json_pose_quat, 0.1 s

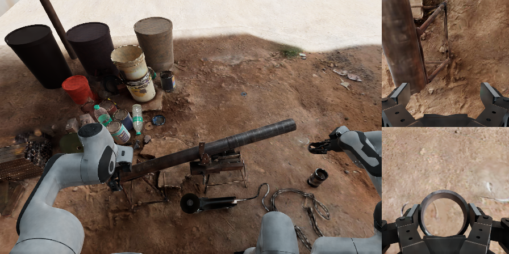R 500 -731 122, 46 39 -80, 56 -83 -8, 58. L 335 274 306, 0 2 -100, -100 0 0, 85. Camera -70 -4 1098, 63 -4 -77, -10 -100 -3
{"right": {"position": [0.500, -0.731, 0.122], "rotation": [0.129, -0.911, -0.264, -0.290], "gripper": 0.058}, "left": {"position": [0.335, 0.274, 0.306], "rotation": [0.005, -0.708, 0.706, 0.006], "gripper": 0.085}}

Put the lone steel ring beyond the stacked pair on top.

{"right": {"position": [0.472, -0.724, 0.134], "rotation": [0.125, -0.912, -0.264, -0.289], "gripper": 0.018}}
